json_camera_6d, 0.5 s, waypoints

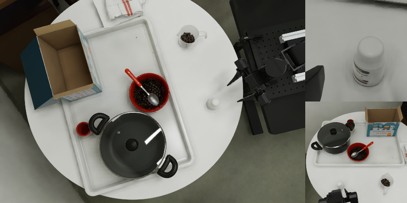R 306 -35 1029, -71 49 51, -49 -86 14, 66. Camera 1138, -1 -15 -99
{"arm": {"position": [0.306, -0.035, 1.029], "rotation": [-0.503, 0.152, -0.851, -0.492, -0.860, 0.138], "gripper": 0.066}}

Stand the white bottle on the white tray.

{"arm": {"position": [0.260, -0.001, 1.102], "rotation": [-0.505, 0.151, -0.850, -0.491, -0.860, 0.138], "gripper": 0.070}}
